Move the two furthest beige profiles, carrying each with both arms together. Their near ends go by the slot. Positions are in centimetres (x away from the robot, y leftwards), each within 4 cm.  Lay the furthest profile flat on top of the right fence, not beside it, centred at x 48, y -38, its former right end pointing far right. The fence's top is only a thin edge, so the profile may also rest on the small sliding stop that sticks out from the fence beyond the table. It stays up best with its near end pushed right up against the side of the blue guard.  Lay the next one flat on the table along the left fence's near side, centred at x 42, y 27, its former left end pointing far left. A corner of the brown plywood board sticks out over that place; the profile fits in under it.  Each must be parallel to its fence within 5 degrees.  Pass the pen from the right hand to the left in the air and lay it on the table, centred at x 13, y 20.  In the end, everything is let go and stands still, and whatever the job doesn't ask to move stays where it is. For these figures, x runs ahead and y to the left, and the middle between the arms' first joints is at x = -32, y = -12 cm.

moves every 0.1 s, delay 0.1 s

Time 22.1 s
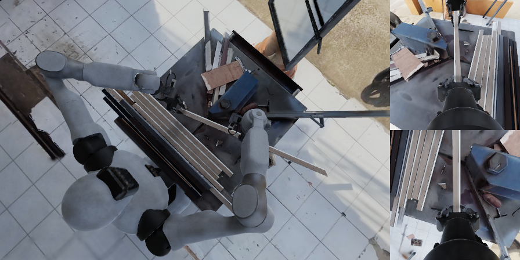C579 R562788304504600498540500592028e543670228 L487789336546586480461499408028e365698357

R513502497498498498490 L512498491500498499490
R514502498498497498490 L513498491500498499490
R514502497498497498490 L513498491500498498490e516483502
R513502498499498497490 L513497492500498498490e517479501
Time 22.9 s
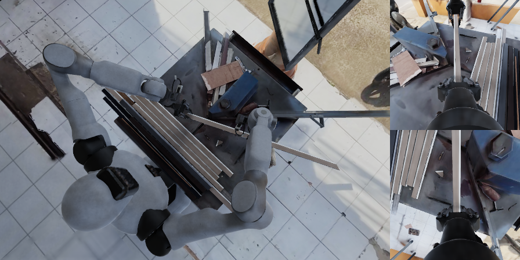C579 R574787304513599495532501595028e543671231 L497788330551584483469499405028e379686359

R514503501499497497490 L514497493500498498490e522474497
R513503502499497498490 L512498495501498499490
R513502502499497498490 L512498494500497498490
R513502501499497498490 L513498493499497498490
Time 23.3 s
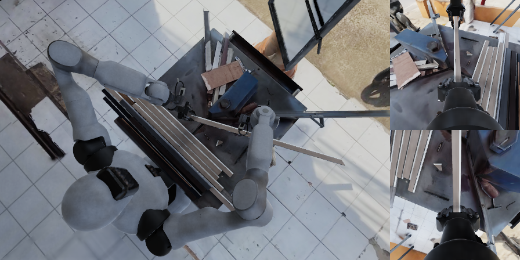C579 R580787305516599495528501596028e543673233 L502788328553584485473499404028e386681358

R514503502499497498490 L513498494499497498490e520483497
R514503504499496497490 L514497495500497498490e521480495
R512503507499496497490 L512497498501497499490
R512503507499496498490 L512498497500497498490
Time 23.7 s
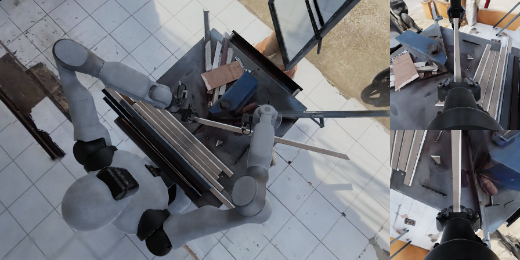C579 R585788308520598495523500597028e543675235 L506788326555583487478499402028e392677358

R513503506499496498490 L513498496500497498490
R514502505499496497490 L514497495500497498490e516493498
R514503505499496497490e503510504 L514497495500497498490e517492498
R512503506499497498490e504511504 L512497497500497498490
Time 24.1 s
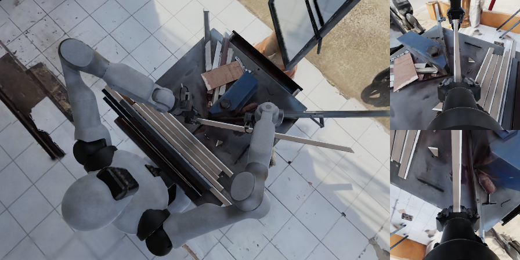C579 R591788310524597495517501598028e543677238 L510788324557582490483499402028e398676358

R511503506499497498490 L512498497500497498490
R513502507499496497490 L514497496500496498490
R513502508499496497490 L514498496500496498490
R513503507500496497490 L514498497500496498490
